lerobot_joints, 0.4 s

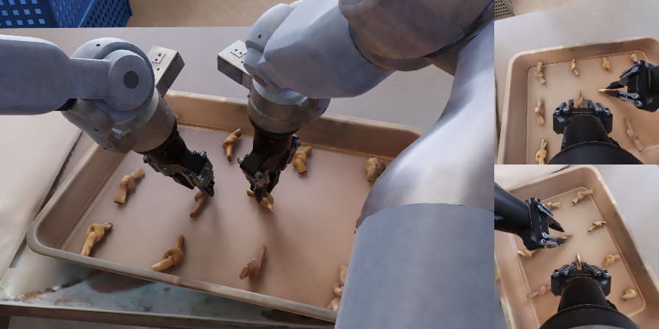R joints 45 79 -116 61 105 -35 -24, 642 -77 26, 16 20 -97, 80 -60 1, 14. L joints 139 77 -81 -69 -140 34 -23, 651 17 29, 33 -15 -93, -41 -91 0, 34. Camera 0 -198 705, 71 15 -69, 11 -99 -11
{"right_j1.pos": 45.2, "right_j2.pos": 79.0, "right_j3.pos": -115.6, "right_j4.pos": 61.0, "right_j5.pos": 105.3, "right_j6.pos": -35.3, "right_j7.pos": -23.9, "right_grip.pos": 13, "left_j1.pos": 139.4, "left_j2.pos": 77.3, "left_j3.pos": -80.6, "left_j4.pos": -68.5, "left_j5.pos": -140.2, "left_j6.pos": 34.0, "left_j7.pos": -23.4, "left_grip.pos": 33}

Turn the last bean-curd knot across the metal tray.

{"right_j1.pos": 49.0, "right_j2.pos": 76.3, "right_j3.pos": -112.9, "right_j4.pos": 68.7, "right_j5.pos": 129.0, "right_j6.pos": -40.0, "right_j7.pos": -0.4, "right_grip.pos": 11, "left_j1.pos": 132.5, "left_j2.pos": 69.0, "left_j3.pos": -80.1, "left_j4.pos": -74.7, "left_j5.pos": -134.7, "left_j6.pos": 36.7, "left_j7.pos": -18.5, "left_grip.pos": 34}
